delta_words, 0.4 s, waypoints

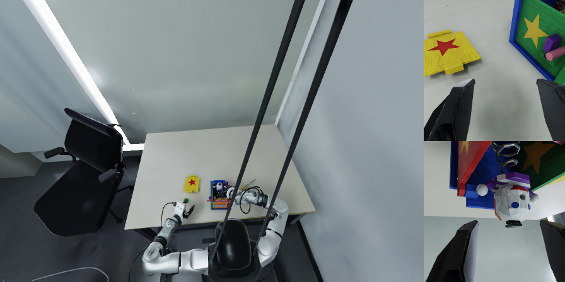R 56 928 427, -37 70 61, -88 -5 -48, 44. L -144 983 356, 49 37 79, 86 -4 -51, 48. Camera 1094, -1 76 65, 100 2 0

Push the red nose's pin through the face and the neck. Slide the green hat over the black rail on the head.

R right 19 up 4 away 12 tipnear 11 cw 7 tipleft 28 close 15 L left 51 down 44 away 9 tipnear 12 ccw 13 tipleft 8 close 1
